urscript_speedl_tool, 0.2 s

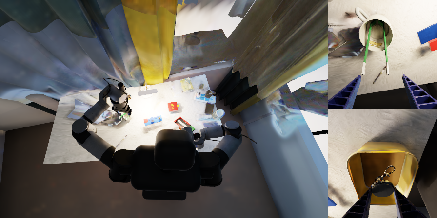R 73 1215 99, -26 97 -3, 13 0 -99, 39. L -289 1106 309, -2 99 -14, 98 0 -18, 75. Camera 1297, 1 95 30, 100 -1 0

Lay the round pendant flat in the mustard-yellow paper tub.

speedl(in_tool([0.002, -0.001, 0.000, 0.00, 0.00, 0.00]), a=5) # right
rq_move(255) # right
speedl(in_tool([0.002, -0.022, 0.013, 0.01, -0.07, 0.00]), a=5) # left
rq_move(67) # left
